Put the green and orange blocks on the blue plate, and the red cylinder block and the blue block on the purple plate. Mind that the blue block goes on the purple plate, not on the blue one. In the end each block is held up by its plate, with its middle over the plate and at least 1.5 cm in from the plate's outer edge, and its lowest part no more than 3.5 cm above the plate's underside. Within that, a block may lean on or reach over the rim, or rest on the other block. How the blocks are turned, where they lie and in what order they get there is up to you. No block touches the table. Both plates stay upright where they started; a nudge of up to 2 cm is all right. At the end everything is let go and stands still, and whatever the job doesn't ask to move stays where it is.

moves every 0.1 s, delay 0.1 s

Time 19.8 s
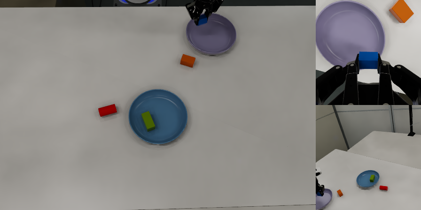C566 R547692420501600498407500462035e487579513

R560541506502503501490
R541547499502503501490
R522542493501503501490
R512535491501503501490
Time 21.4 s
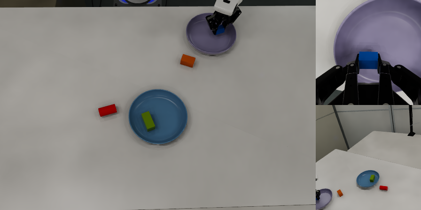C566 R566711424500600500406501465035e495581495

R503501497500500500520
R501500499500500500514
hold
hold
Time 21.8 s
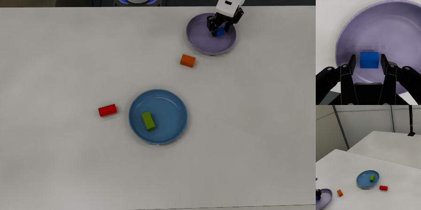C566 R567711423500600500406500466055e495582493

hold
hold
hold
R498500501
R498500501
R498500501
R498500501
hold
R498500501
hold
R498500501
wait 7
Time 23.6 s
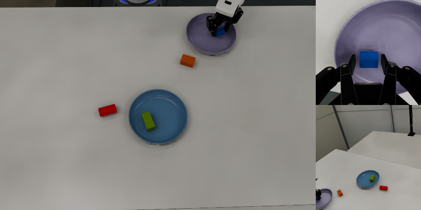C566 R566711423500600500406500465055e495582494

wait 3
R501492500
R501483500
R495470495500495500500
R490459491501490500500
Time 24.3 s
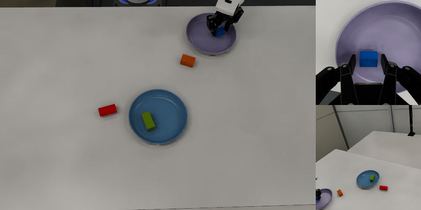C566 R566710422500600499406499465055e495581495

R473459476502480500506
R459464462503471500506
R446477450504464500509
R441489443505459500500
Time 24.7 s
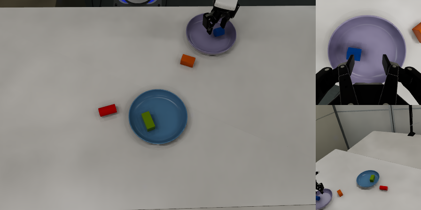C566 R557699414499600496416497447060e492580500

R444499444505458499500
R449505446505457500500
R466511459505461500500
R480514469504464500500
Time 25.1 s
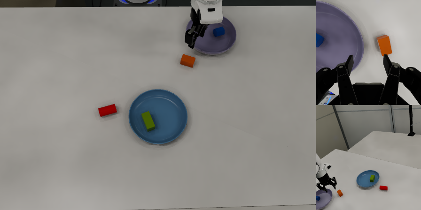C566 R538697398499600497443497418064e489580497

R494512481504475500500
R502509488503485500500
R505505491502492500500
R505503493501496500500
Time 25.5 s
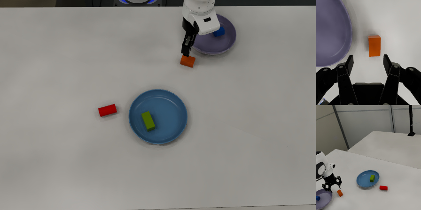C566 R533699394500600499464499407064e489581492

R505502493501497499500
R505502494
R505503494
R504503496
